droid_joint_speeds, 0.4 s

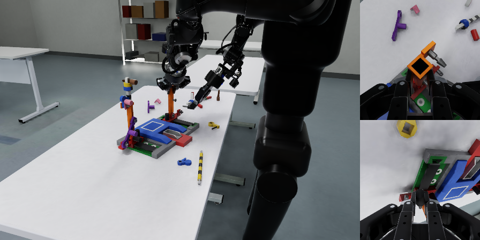R joints 68 -29 -18 106 132 18 34, 361 -85 81, 51 36 -78, -11 93 35, 16. L joints -94 4 33 -74 63 -2 1, 448 -42 149, 40 -57 -72, -81 -58 1, 22. Camera 28 912 470, 34 -85 -40, -93 -37 0

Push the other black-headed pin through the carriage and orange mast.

[-0.23, 0.32, 0.16, -0.24, 0.22, 0.39, -0.01, 1.00, 0.00, 0.00, 0.00, 0.00, 0.00, 0.00, 0.00, 1.00]
